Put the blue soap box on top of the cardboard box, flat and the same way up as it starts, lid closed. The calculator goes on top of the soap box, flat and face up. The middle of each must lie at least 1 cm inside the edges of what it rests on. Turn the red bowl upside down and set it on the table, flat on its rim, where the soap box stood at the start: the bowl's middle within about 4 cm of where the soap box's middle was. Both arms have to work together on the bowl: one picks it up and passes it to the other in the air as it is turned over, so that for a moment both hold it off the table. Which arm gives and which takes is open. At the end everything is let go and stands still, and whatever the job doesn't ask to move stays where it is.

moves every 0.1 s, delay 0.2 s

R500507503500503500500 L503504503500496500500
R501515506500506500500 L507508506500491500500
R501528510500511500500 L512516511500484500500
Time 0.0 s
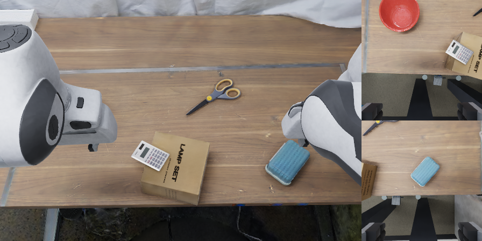C559 R574649325498600497600502499077e574560213 L448647323501600498600499504078e451561209

R502541513499515500500 L517523516500478500500
R502551515498517500500 L520530519499475499500
R502555517498519500500 L521534520499473499500
R501555518498519500500 L521535520498472498500
R501554518498519500500 L521534520498472498500
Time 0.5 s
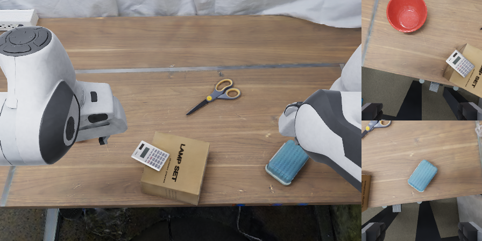C559 R575657329499600500599501486077e574558219 L453651327499600500597501525078e452560213

R501553518498519500500 L521532521499472498500
R501553517498519500500 L521530522499472498500
R501552517498520500500 L521529523499472498500
R501552518498520501500 L522529523499472497500
R501552519498519501500 L523533524499472497500
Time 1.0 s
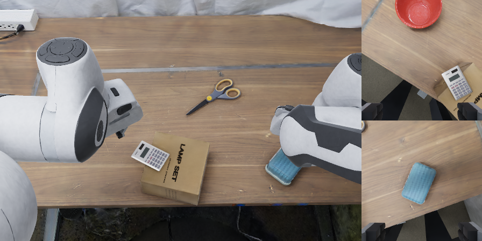C559 R576676335500600501593500462077e573555241 L460663334498600501581501559078e455556228

R501552521498519501500 L524536525499472497500
R501547520498517500500 L523540524498476497500
R501541518498515500500 L521540523498480497500
R501534515499512500500 L517538520498485498500
R501527513499509499500 L513533518498488499500
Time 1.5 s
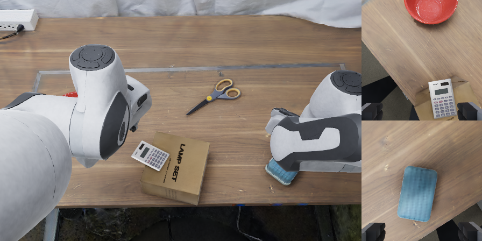C559 R576692340499600500582501443077e574556260 L468673341499600502558499581078e456555243

R502520510499506499500 L509525514499492500500
R502517508499505499500 L506521512499495500500
R502515507499505499500 L505517510500497500500
R502514506500504499500 L504516508
R502513505500504499500 L503515507
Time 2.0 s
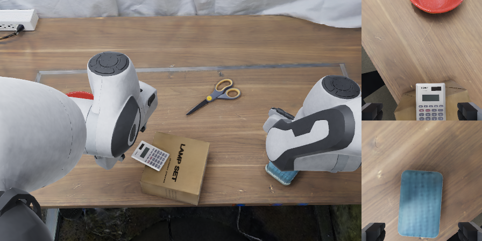C559 R576698343499600500577501437077e575559270 L472682345501600500550499587078e455556255

R502513505499504499500 L503515507
R503513504499503499500 L503515507499498501500
R503514505499503499500 L503515507
R503513505 L503513507
R503511504 L503511506
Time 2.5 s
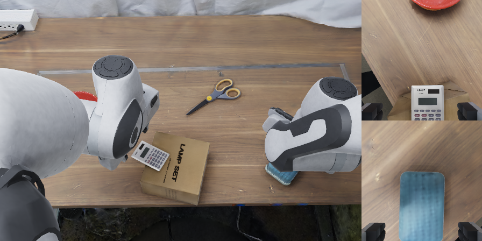C559 R576700344499600500575501434077e576560273 L473685346500600501549499587078e454557259

R503509503 L502509505
R502508503 L501507504
R502507502 L500506503
R502507502 L500506503
R502507502 L500505503
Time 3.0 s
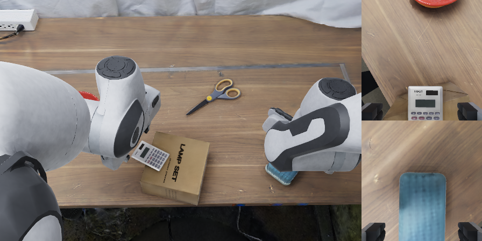C559 R576701345499600500575501433077e576561274 L474686346500600500549500587078e454557262

R501506502 L501504502
R501503501 L501503502
hold
hold
R500498500
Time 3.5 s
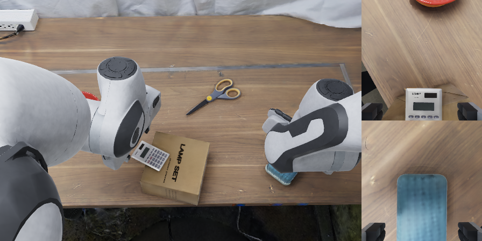C559 R577703345500600499574500433077e576562276 L474688347500600500548500588078e453558264

R500498499 L499498499
R500498499 L499498499
R500498499 L499498499
R500498499 L499498499
R500498499 L499498499
R500498499 L499498499
R500498499 L499498499
R500498499 L499498499
R500498499 L499498499
R500498499 L499498499
R500498499 L500499499
R500498499 L500499498
R500498499
R500498499 L500500498
R500498499 L500500498
L500500498
L500500498
R500500498 L500500498
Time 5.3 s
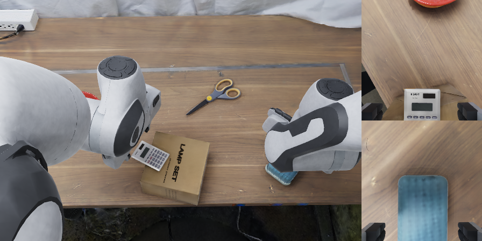C559 R577703346500600500574500433077e576562276 L474688348500600500548500588078e453558264

R500500497 L500500498
R500501498
R500500498
hold
hold
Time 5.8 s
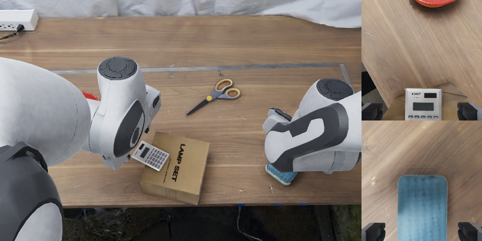C559 R577703345500600500574500433077e576562276 L474688347500600500548500588078e453558264

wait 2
R501505500 L502507500
R502511501 L503514501
R502516501500501500500 L504520502
R502522502 L505524503
R501527503 L506527505
R500532504 L505528506
R500529505 L504523506
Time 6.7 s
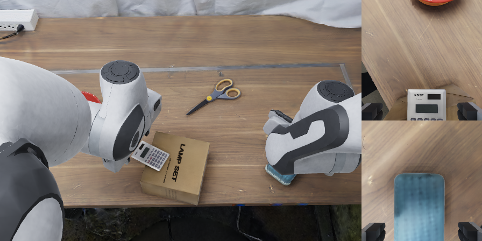C559 R577704344500600500574500432077e576562277 L474690346498600500549501587078e453558265

R499528506 L503519507
R499525507 L503514507
R499524509 L503511508
R499523508 L504510508
R500525508 L504511508
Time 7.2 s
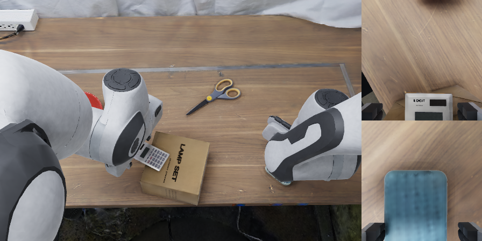C559 R577709343500600500574500432077e577564282 L474695346499600499549501587078e452560270

R500527507 L504512508
R500527507 L503513508
R500525507 L503514508
R499520508 L503514508
R498517509 L504513508
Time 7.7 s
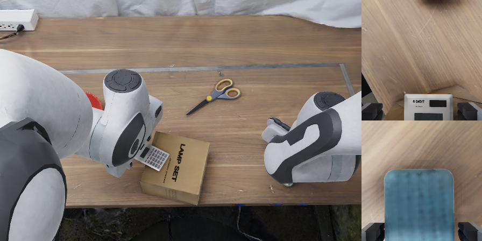C559 R578712343500600500574500432077e577565284 L474696346499600499549501587078e452560271

R498514510 L504512508
R498513510 L504510508
R498513508 L504509508
R499511505 L503509508
R499508502 L503509508
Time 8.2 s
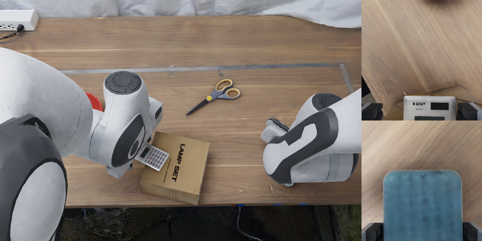C559 R578714345500600500573500432077e577567287 L474697345499600499549501587078e452561272

R500504500 L503508508
L503507506
R501497499500500500460 L502504505500501499460
R500495499500500500460 L501501502500501499460
R500496499500500500460 L500499501500501500460
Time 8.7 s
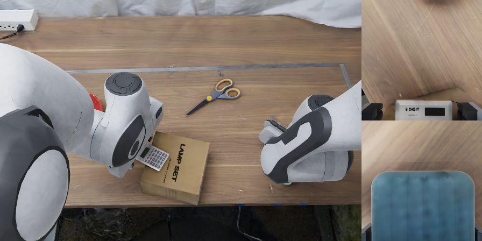C559 R577717346500600500573500432076e577570290 L475699347500600500548500588069e452562274

R500496499500500500460 L499497499501501500460
R500496499500500500460 L499497499501501500460
R500496499 L499497499500501500460
R500496499 L498498498
R500496499 L498498498
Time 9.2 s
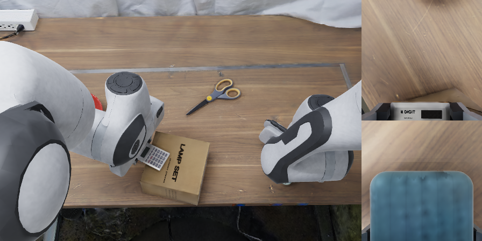C559 R577717346500600500573500432075e577570290 L475700348500600500548500587054e452562276

R500496499 L498498498
R500496498 L498498498
R500497498 L498498498
R500498497 L498498498
R500499496 L498498498
R500500496 L498498498
R500500497 L499498498
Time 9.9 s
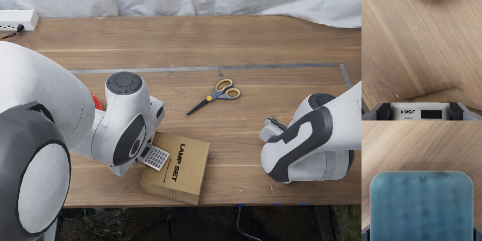C559 R577716346500600500573500432075e577569290 L475700348500600500549500587054e452562276

L499498497
L500499497
L500499498
hold
hold
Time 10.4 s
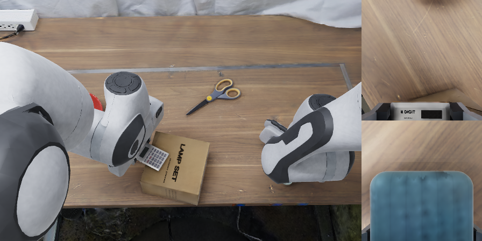C559 R577716345500600500573500432075e577569289 L475699348500600500549500587054e452562275

hold
hold
hold
hold
hold
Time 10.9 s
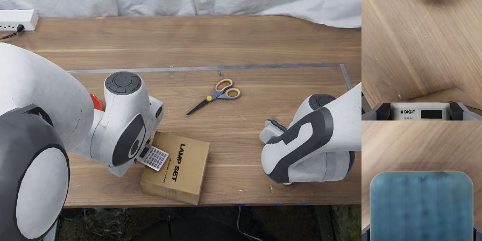C559 R577716345500600500573500432075e577569289 L475699347500600500549500587054e452562275

hold
R500492500 L500493500
R500484500 L500484500
R493468500500499500490 L493473498501507500490
R485454499501497500490 L486464495501514501490
R476450497501495500490 L480467493501517501490
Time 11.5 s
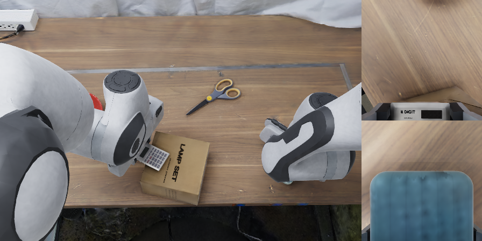C559 R577714345500600499574499432075e577567287 L475697347501600499550500587054e452561273

R469452495501494501490 L478475490502517501490
R466457493501494501490 L479483488502517501490
R462463493501494501490 L480490488501517501490
R460467493501493501490 L481493489500517501490
R458470494500494501490 L481493491500517501490
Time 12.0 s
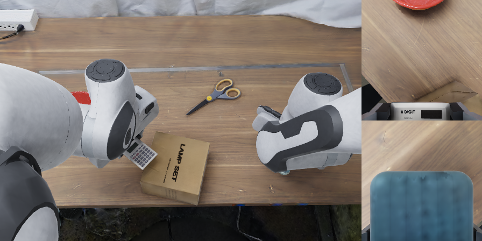C559 R568696345501600499579499439075e573559271 L468687345501600500569499573054e453557261

R455474495500493502490 L481492492500517501490
R453477495500493502490 L480491492501517500490
R452479496501493502490 L480491492501516500490
R450484497500493502490 L480491491501516500490
R448488499500493502490 L480491491501517501490
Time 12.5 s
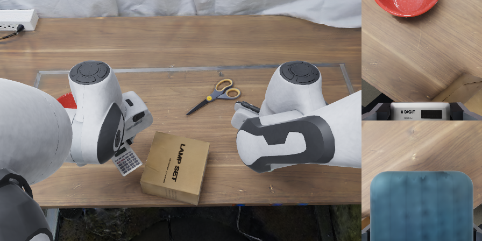C559 R555687343502600500585498447075e570557261 L462685342501600499582500557054e453556256

R446491500500493503490 L480490491501517501490
R445495501500493503490 L480490491501517501490
R444497501499492503490 L480490491501517500490
R444500501499492503490 L481490491500517500490
R443502502498492503490 L481491491500517500490
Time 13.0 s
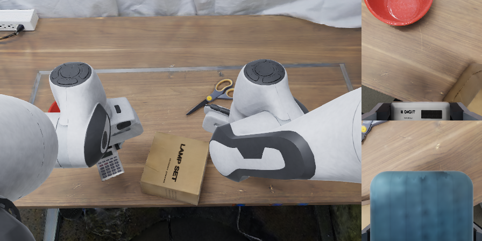C559 R536683340503600501591498458075e567556257 L455682339500600500594500534054e453555250

R442505503498493503490 L481491491501516500490
R441507504497493503490 L482491492501516500490
R440510505497492502490 L482491491501517500490
R439512505497492502490 L482490491501517500490
R441513506497492502490 L482490491501517500490
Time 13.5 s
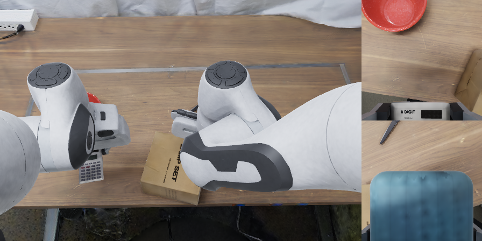C559 R518680338502600502595499468075e564557258 L448679336501600499599499512054e453555244

R446524506497494502490 L480489490501520501490
R451534506498495501490 L477488489501522501490
R462540506498497501490 L478489489501521501490
R470542507498499502490 L480490490500519502490
R478537508498500503490 L487493493500512502490
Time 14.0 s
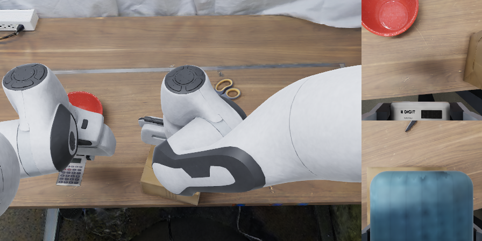C559 R503684337503600502597498476075e560559266 L440676332502600500599498487054e453555239

R484531509499500503490 L492496496500507503490
R487525510 L496498498500504503490
R487520509 L497500499500503503490
R487516508 L497500499500502503490
R487513507 L497500500500502503490
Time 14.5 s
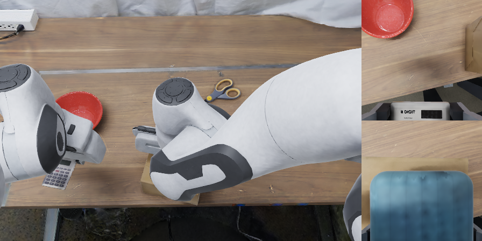C559 R501692337502600500597498476075e558562274 L438674331503600500597497478054e452555236

R487512507 L498500500
R487511507
R487511507
R488511507
R489512505499500502514
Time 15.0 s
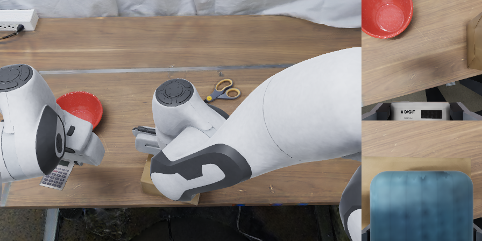C559 R501693337502600500597498476075e557563275 L437674330501600499597499475054e452555236

R493510504
R496507502
R499503501
hold
R501497499
